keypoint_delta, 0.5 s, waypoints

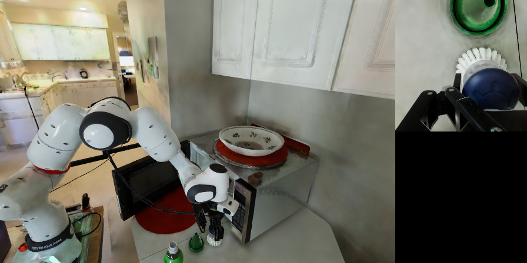R 76 736 620, -1 100 1, -23 -2 97, 58. Camera 777, 0 37 93, 100 0 0

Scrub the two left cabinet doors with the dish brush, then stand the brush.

R495500500494498534513501458
